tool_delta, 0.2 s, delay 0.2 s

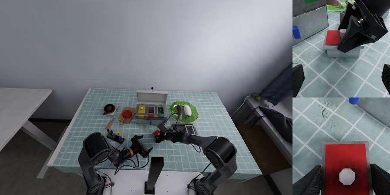R 113 816 408, -34 83 43, 78 -1 62, 60. L 21 788 339, 73 37 58, 62 0 -78, 99. Camera 865, 2 71 70, 100 -2 0

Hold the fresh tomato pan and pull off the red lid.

R514500478500500500514 L500500500500500500501
